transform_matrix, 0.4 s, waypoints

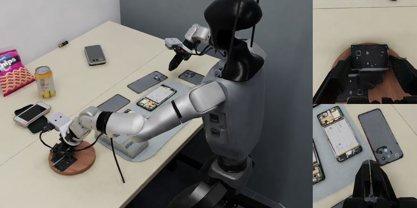R 353 -214 64, 30 56 -77, 87 -49 -1, 2. L 385 323 30, 60 1 -80, 1 -100 0, 66. Camera -410 882 910, 48 -63 -61, -79 -61 0
right matrix: 0.382 0.874 0.301 0.353 0.669 -0.487 0.562 -0.214 0.638 -0.013 -0.770 0.064; gripper: 0.002
left matrix: 0.798 0.014 0.602 0.385 0.011 -1.000 0.009 0.323 0.602 -0.001 -0.798 0.030; gripper: 0.066

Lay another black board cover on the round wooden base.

right matrix: 0.327 0.909 0.257 0.349 0.697 -0.416 0.584 -0.197 0.638 -0.012 -0.770 0.063; gripper: 0.058
left matrix: 0.797 0.014 0.604 0.386 0.011 -1.000 0.009 0.323 0.604 -0.001 -0.797 0.031; gripper: 0.082
